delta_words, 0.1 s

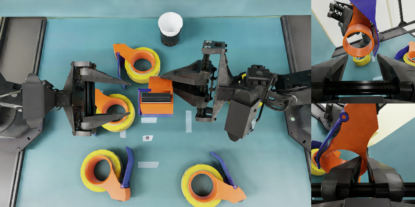R 11 397 163, -97 15 18, 1 -74 67, 6. L -86 427 133, 100 1 -2, -2 33 -94, 55. Camera 679, -4 96 28, 100 4 0

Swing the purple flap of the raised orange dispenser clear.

R left 4 up 4 near 3 tipnear 1 tipleft 1 close 6 L left 1 up 3 tipright 1 open 1
